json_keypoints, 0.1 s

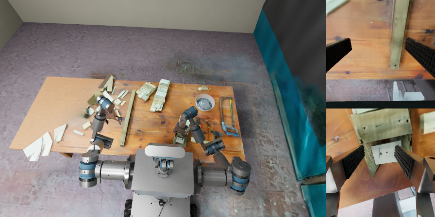R 363 -113 60, 1 0 -100, -42 -91 0, 56. L 412 412 136, 1 0 -100, 1 -100 0, 93. Camera -159 -1 1385, 51 2 -86, 6 -100 1
{"right": {"points": [362.3, -113.1, 180.5, 378.8, -78.9, 60.5, 347.3, -147.8, 60.5]}, "left": {"points": [410.4, 411.9, 255.9, 412.7, 355.8, 135.8, 411.4, 468.4, 136.0]}}

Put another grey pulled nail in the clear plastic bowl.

{"right": {"points": [362.3, -112.5, 177.5, 369.1, -96.0, 57.4, 354.8, -129.4, 57.6]}, "left": {"points": [412.2, 412.9, 257.0, 414.7, 356.7, 137.0, 413.4, 469.4, 137.1]}}
